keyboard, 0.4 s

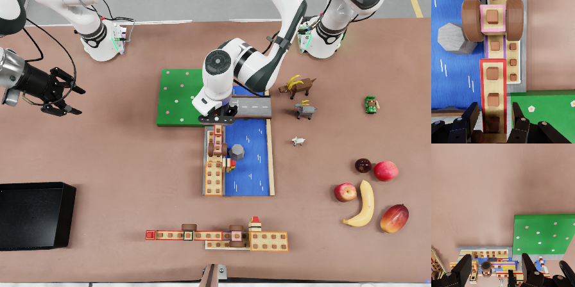R -439 714 391, 47 88 1, 0 -1 100, 68. L -3 916 425, 0 100 1, -100 0 5, 48. Camera 1047, -2 94 33, 100 2 0

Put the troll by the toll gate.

L> r21 x1
